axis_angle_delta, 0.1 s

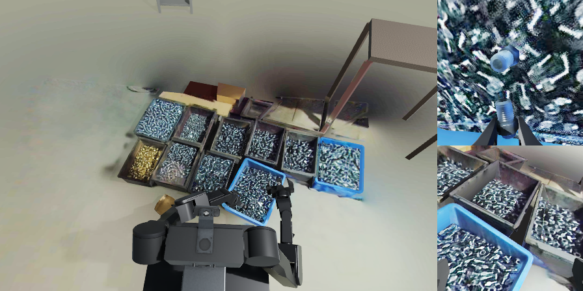R 423 -378 336, 93 -1 -36, 9 -96 27, 99. L 391 -148 95, 29 -23 -93, -77 53 -37, 17. Camera -160 -41 1577, 55 1 -84, 4 -100 1

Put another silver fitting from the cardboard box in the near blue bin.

left position: 0.0 0.0 0.0; rotation: -0.73 -0.68 0.06 0.1; gripper: 2.9
